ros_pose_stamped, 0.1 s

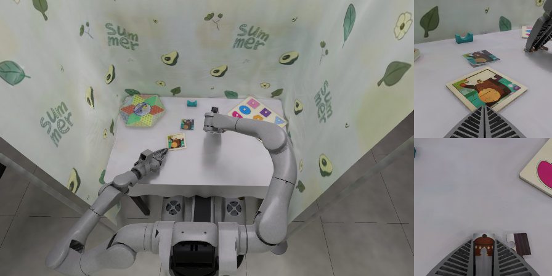R 670 -65 18, 50 -6 -86, -12 -99 0, 23. L 518 203 19, 78 -46 -42, -51 -86 0, 0. Camera -153 -44 1177, 55 2 -84, 2 -100 -1
right_pose: {position: {x: 0.6699, y: -0.0646, z: 0.0181}, orientation: {x: 0.964, y: -0.059, z: 0.260, w: 0.016}}
right_gripper: {position: 0.0227}
left_pose: {position: {x: 0.5182, y: 0.2028, z: 0.0192}, orientation: {x: 0.812, y: -0.220, z: 0.521, w: 0.142}}
left_gripper: {position: 0.0000}

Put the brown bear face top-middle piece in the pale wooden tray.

right_pose: {position: {x: 0.6666, y: -0.0561, z: 0.0302}, orientation: {x: 0.964, y: -0.056, z: 0.259, w: 0.016}}
right_gripper: {position: 0.0186}
left_pose: {position: {x: 0.5184, y: 0.2028, z: 0.0192}, orientation: {x: 0.812, y: -0.220, z: 0.521, w: 0.142}}
